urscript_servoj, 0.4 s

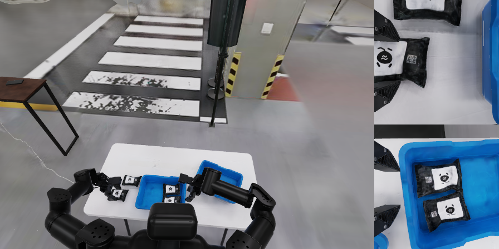R joints -65 -39 79 -114 -34 67 34, 400 -45 118, 3 34 -94, 100 -10 0, 58. L joints -62 67 -96 -65 17 -12 -53, 398 435 22, 0 -31 -95, -100 -2 0, 64. Camera -104 -53 1293, 69 4 -72, 8 -100 3
servoj([-1.1389, -0.6786, 1.3809, -1.9816, -0.5949, 1.1781, 0.5967]) # right
rq_move(119) # right
servoj([-1.0813, 1.1636, -1.6744, -1.1347, 0.2980, -0.2038, -0.9316]) # left
rq_move(105) # left

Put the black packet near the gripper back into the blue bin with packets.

rq_move(121) # right
servoj([-1.1576, 1.2771, -1.6466, -1.3220, 0.2903, -0.1069, -1.0065]) # left
rq_move(160) # left
